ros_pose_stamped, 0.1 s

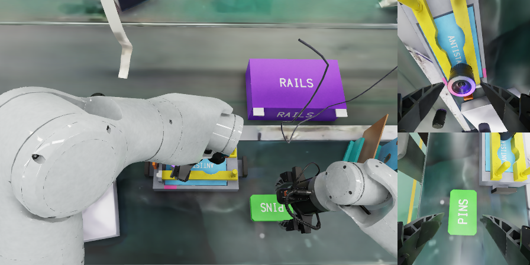R 222 -215 78, -1 34 -94, 100 2 0, 78. L 335 44 100, 5 27 -96, -97 25 2, 73. Camera 96 -2 859, 38 0 -92, 1 -100 1
right_pose: {position: {x: 0.2219, y: -0.2149, z: 0.0784}, orientation: {x: -0.689, y: -0.703, z: -0.122, w: 0.124}}
right_gripper: {position: 0.0781}
left_pose: {position: {x: 0.3352, y: 0.0436, z: 0.1003}, orientation: {x: -0.604, y: 0.785, z: 0.092, w: 0.106}}
left_gripper: {position: 0.0734}

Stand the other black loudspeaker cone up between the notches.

right_pose: {position: {x: 0.2218, y: -0.2149, z: 0.0784}, orientation: {x: -0.689, y: -0.704, z: -0.122, w: 0.124}}
right_gripper: {position: 0.0788}
left_pose: {position: {x: 0.3590, y: 0.0626, z: 0.1372}, orientation: {x: -0.602, y: 0.783, z: 0.094, w: 0.123}}
left_gripper: {position: 0.0788}
